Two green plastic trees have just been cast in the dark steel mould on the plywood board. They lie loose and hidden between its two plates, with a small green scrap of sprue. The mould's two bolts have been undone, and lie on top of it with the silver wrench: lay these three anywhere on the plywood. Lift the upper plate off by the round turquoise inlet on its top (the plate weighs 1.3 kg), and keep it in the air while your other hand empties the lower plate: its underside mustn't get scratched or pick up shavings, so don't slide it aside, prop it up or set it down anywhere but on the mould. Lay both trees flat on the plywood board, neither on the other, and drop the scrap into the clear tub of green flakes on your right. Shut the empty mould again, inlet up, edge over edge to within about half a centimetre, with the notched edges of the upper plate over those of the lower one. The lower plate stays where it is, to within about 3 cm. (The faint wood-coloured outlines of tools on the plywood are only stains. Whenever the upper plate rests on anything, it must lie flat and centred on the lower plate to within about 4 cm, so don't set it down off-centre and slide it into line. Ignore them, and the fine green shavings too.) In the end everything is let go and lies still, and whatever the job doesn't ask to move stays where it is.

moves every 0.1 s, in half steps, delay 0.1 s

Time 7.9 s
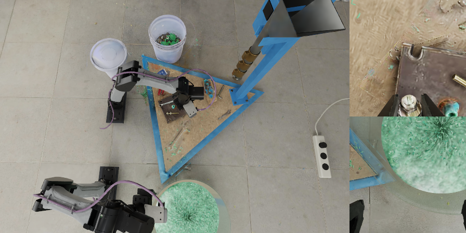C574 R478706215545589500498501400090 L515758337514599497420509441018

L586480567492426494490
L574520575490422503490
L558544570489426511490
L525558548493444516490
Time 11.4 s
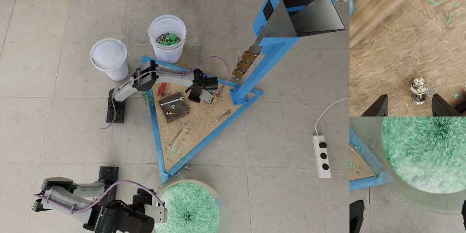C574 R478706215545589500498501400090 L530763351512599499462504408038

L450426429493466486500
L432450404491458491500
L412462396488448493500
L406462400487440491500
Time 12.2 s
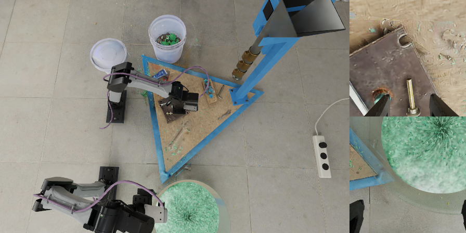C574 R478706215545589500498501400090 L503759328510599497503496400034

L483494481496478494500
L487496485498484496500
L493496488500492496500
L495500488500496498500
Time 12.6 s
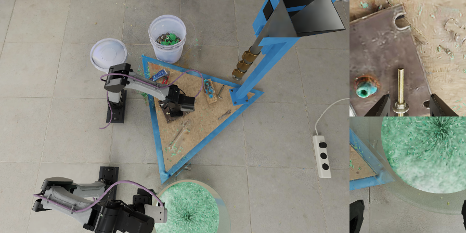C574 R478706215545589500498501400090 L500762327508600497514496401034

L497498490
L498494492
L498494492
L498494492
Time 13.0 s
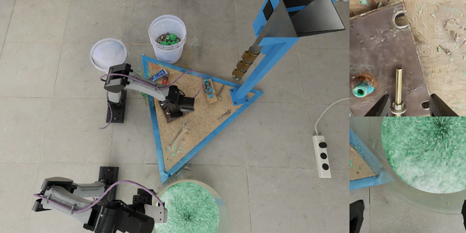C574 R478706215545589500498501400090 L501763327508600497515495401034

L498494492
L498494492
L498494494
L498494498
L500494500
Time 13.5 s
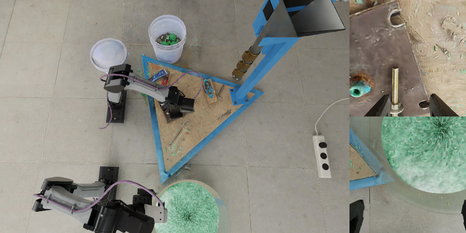C574 R478706215545589500498501400090 L500763326508600497514495401034

L500492502
L502492502
L502492500
L502492500
L502492500
L502492502
L502492502
L502492502
L502492502
L502492500
L502492500
L502492500
L502492500
L500492500
L500492500
L500492500
L500496504502500498500
L498500508504502500500
L497506512506502502500
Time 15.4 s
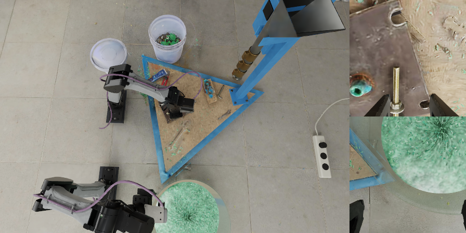C574 R478706215545589500498501400090 L500763326508600498514497401034

L497508514506500502500
L495512514506500504500
L493518516506500506500
L493522514506502508500
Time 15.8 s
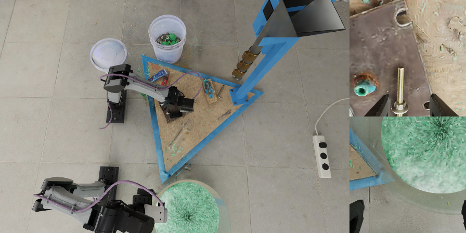C574 R478706215545589500498501400090 L500763327508600500515499401034

L491522511504502508500
L491526509503502510500
L490532507503502512500
L490534507503502512500
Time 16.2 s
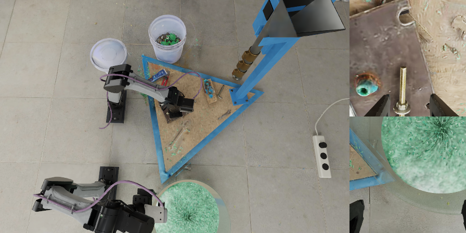C574 R478706215545589500498501400090 L499764328507600501514500401034

L490534507503502512500
L490534507503502512500
L490532507503502512500
L488534507503502512500
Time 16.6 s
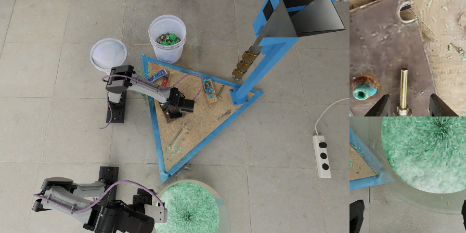C574 R478706215545589500498501400090 L499767328504600502514501401034

L488534507503502512500
L488534507501502512500
L488534507501502514500
L488536507501502514500
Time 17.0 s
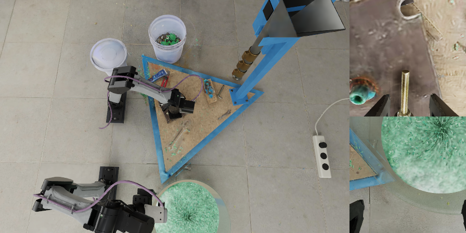C574 R478706215545589500498501400090 L498769328501600502514502401034

L490534507501502512500
L490532507501502512500
L488532507501502512500
L488532507501502512500
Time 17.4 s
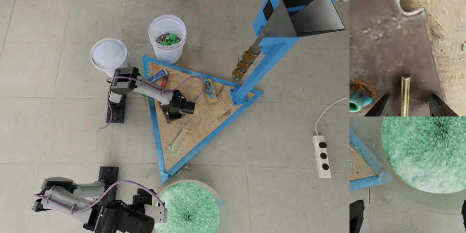C574 R478706215545589500498501400090 L497771328499600503514503401034

L486536507501500514500
L500500500500500500500
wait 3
L500502502500500500467
L500502502500500500467
L498502502500500502487
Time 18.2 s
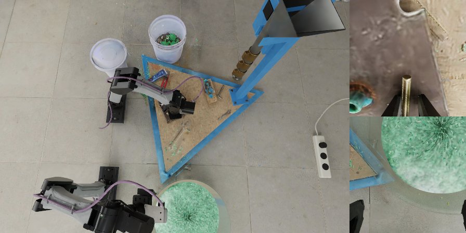C574 R478706215545589500498501400090 L497771328499600503514503401006

L498502502500500502495
L498502502500500502495
L498502500500500502495
L504482500498500494495
L510462499497500488495
L520430495495500478495
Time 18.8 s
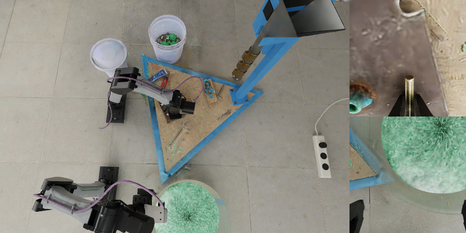C574 R478706215545589500498501400090 L498770328500600503514503401006

L533404492494500470495
L551412481494498474495
L568428472495494480495
L595460454495490490495
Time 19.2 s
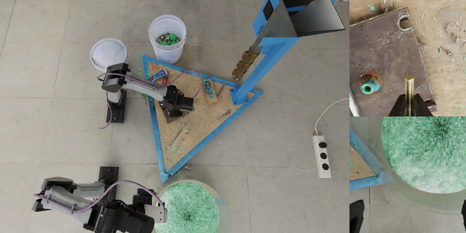C574 R478706215545589500498501400090 L505756327516599500515497401006

L604492440496488502495
L594532438497486512495
L574548444499486516495
L536560462501488520495
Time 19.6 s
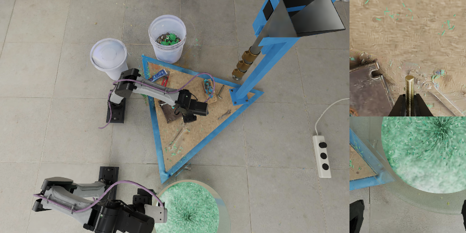C574 R478706215545589500498501400090 L522757317518598498519495402006

L515564477503490520495
L494572492505494522495
L486578497505496524495
L484574499505498522495
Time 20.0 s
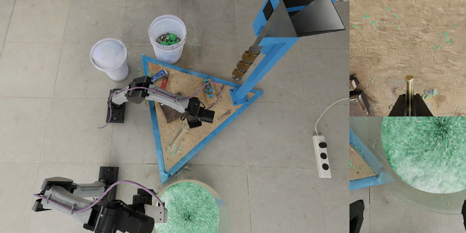C574 R478706215545589500498501400090 L524768315507600501523499403006

L486568499505498520495
L486556499503498516495
L488548499503498514495
L488542499503500512495
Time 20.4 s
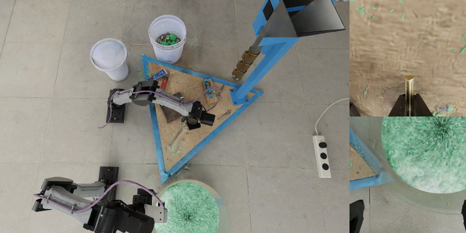C574 R478706215545589500498501400090 L522775315501600503524503403006

L488544499503500512495
L490536499501500510527
L492530498501500510527
L492530498501500510520
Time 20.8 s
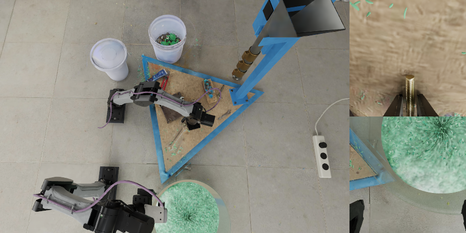C574 R478706215545589500498501400090 L522777316500600504524504403031

L492530496499500510500
L490532495500500508500
L490532495500500508500
L490532495499500510500
L490532493499500510500
L490530493499500510500
L490532493499500510500
L490530493500500508500
L490532493498500508500
L490532493498500508500
L490532493500500508500
L490532495500500508500
L490532493500500508500
L490532493500500508500
L490532493500500508500
L490532493498500508500
L490532493500500508500
L496512494498500504500
L502494492496500500500
L511456489495500490500
L519420487491500481500
L522392493490500473500
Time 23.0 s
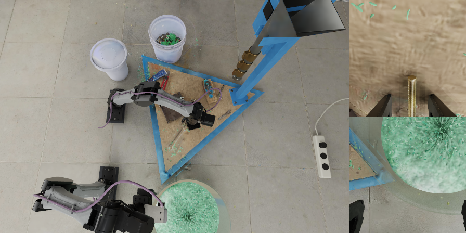C574 R478706215545589500498501400090 L522776316500600504524504403031

L522372501488498469500
L506388530490498473500
L489420553493496482500
L462458592496494492500
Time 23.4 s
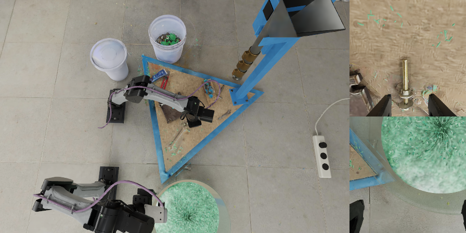C574 R478706215545589500498501400090 L522759319514599500525496403031

L451476617498494496500
L436482622498494496500
L433480618498496492500
L436484594497500490500
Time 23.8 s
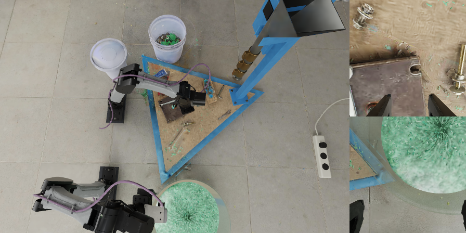C574 R478706215545589500498501400090 L511759338511599502532498405031

L443490575499502490500
L463498548498504492500
L476504529498504494500
L489508517496504498500
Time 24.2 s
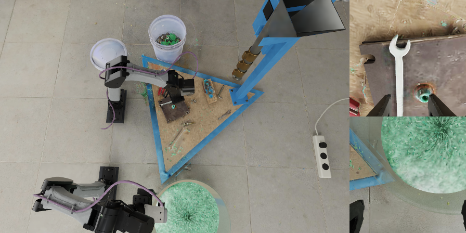C574 R478706215545589500498501400090 L501760348510599502534499406031

L491512511496504500500
L495514510496504502500
L496520506496504504500
L498516504
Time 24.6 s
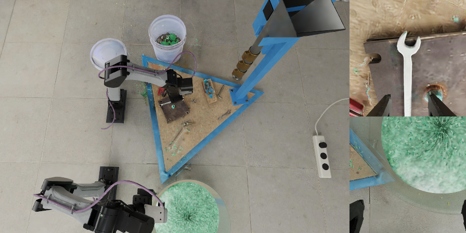C574 R478706215545589500498501400090 L499763349509600502533498406031

L498514502
L498510502
L498508502
L498508502
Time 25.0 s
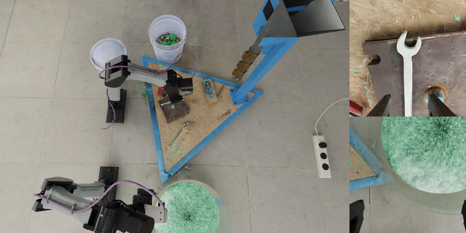C574 R478706215545589500498501400090 L499763349509600501533498405031

L498508502
L498508502
L498508502
L498506502
L498504502
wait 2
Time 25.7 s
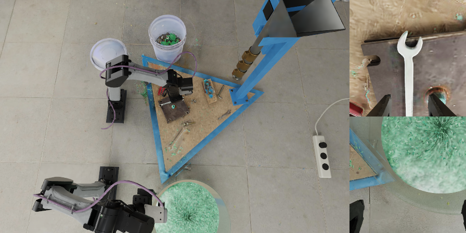C574 R478706215545589500498501400090 L499764349508600500532497405031

hold
L498506500500498504500
L496512500
L496512500
L496512500500500504500
L498512500500500506500
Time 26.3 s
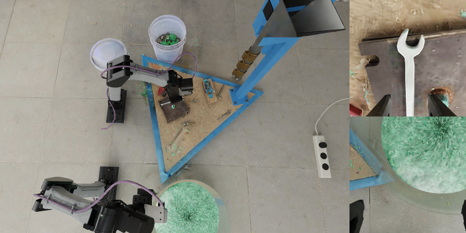C574 R478706215545589500498501400090 L498766349506600500532498405031

L498514500
L498514500500498506500
L498510500500498504500
L500510500500498504500
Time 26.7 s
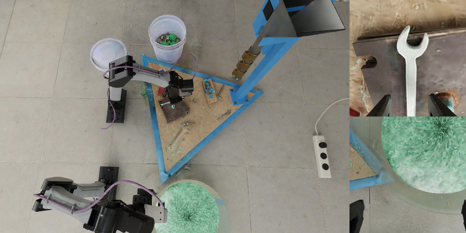C574 R478706215545589500498501400090 L498769349503600499532499405031

L498512500500498504500
L498512500500498506500
L498512500
L498512500500498506500
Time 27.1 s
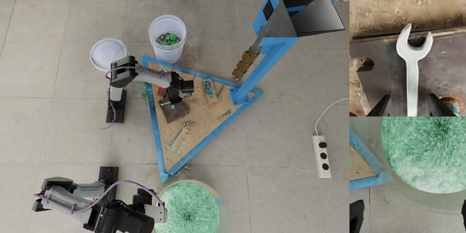C574 R478706215545589500498501400090 L497771349500600499532499405031

L498512500
L498514500500500506500
L500500500500500500500
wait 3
L500502500500500500469
L500500500500500500469
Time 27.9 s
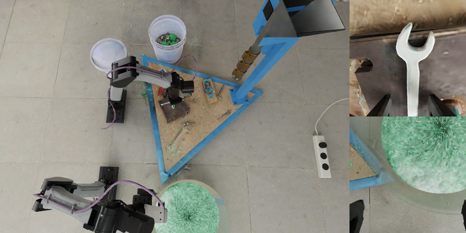C574 R478706215545589500498501400090 L497771349500600498532499405014

L498500500500500500487
L498500500500500502494
L498502500500500502493
L498500500500500502493
L504482500500500494493
L510464501501500488493
L520434503501500478493
L530402506504500466493
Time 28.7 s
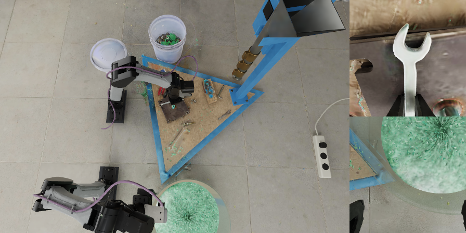C574 R478706215545589500498501400090 L498769349503600499532498405008

L543396521504500466493
L552406535504500470493
L568438564505500482493
L579460583507500490493
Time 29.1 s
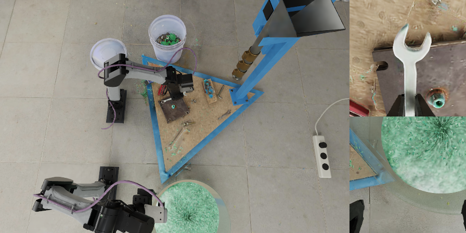C574 R478706215545589500498501400090 L504758354516599501533495406008

L582484601506502496493
L574500609506504502493
L550512595504506506493
L537518578504506508493
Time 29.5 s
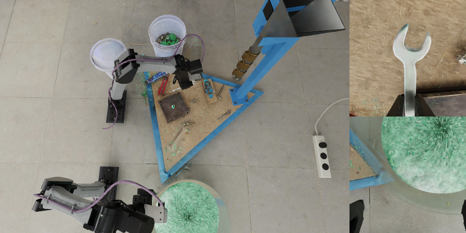C574 R478706215545589500498501400090 L517759372516599503535497406008

L517532545499508512493
L507542522497506514493
L496548508497506516493
L492550500497504516493
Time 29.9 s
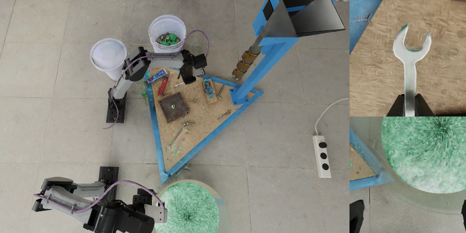C574 R478706215545589500498501400090 L518768378508600501533499406008

L494540498497502512493
L496534500497500510493
L496526500498500508493
L498524500498500508493
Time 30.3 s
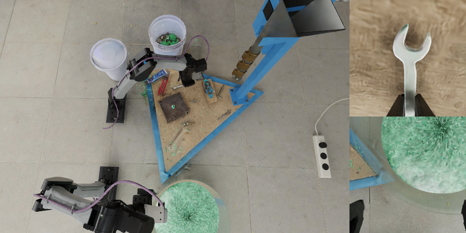C574 R478706215545589500498501400090 L515777377500600499533499405008

L498522500500500508493
L496528500498500508493
L494528500498500508521
L494528500498500508521
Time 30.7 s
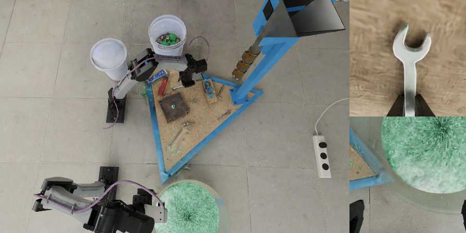C574 R478706215545589500498501400090 L516777377500600497532497405019

L494526500500500508517
L490528501502500508500
L490528503502500508500
L490528503502500508500
L490528503502500508500
L490528503502500508500
L490528503502500508500
L490528503502500508500
L490528503502500508500
L490528503502500508500
L490528503502500508500
L490528503502500508500
L496510504502500504500
L502490506504500498500
L511454509507500490500
L519418511511500481500
L522390505514502473500
